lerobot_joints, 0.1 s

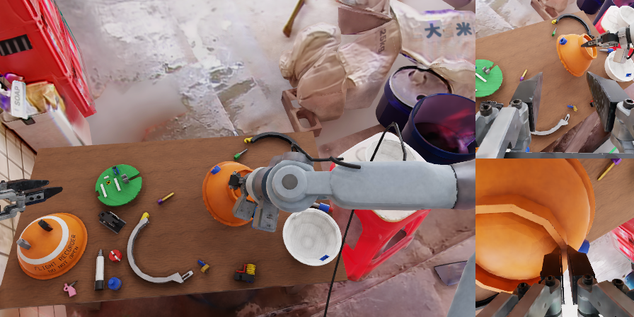R joints -146 -52 103 118 -21 -12 -50, 468 22 616, 45 37 -81, 12 88 46, 6. L joints 43 66 12 -113 -119 16 64, 349 327 900, 49 -58 -65, -51 -80 32, 40. Camera 103 31 1381, 50 -4 -87, -8 -100 0
{"right_j1.pos": -145.8, "right_j2.pos": -51.8, "right_j3.pos": 103.2, "right_j4.pos": 118.0, "right_j5.pos": -20.5, "right_j6.pos": -11.6, "right_j7.pos": -50.3, "right_grip.pos": 6, "left_j1.pos": 42.6, "left_j2.pos": 66.4, "left_j3.pos": 12.4, "left_j4.pos": -113.0, "left_j5.pos": -118.9, "left_j6.pos": 16.1, "left_j7.pos": 64.2, "left_grip.pos": 40}

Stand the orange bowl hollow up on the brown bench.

{"right_j1.pos": -147.1, "right_j2.pos": -47.8, "right_j3.pos": 103.3, "right_j4.pos": 120.7, "right_j5.pos": -21.7, "right_j6.pos": -13.0, "right_j7.pos": -47.1, "right_grip.pos": 0, "left_j1.pos": 45.7, "left_j2.pos": 64.2, "left_j3.pos": 10.2, "left_j4.pos": -113.8, "left_j5.pos": -120.3, "left_j6.pos": 16.2, "left_j7.pos": 63.2, "left_grip.pos": 40}
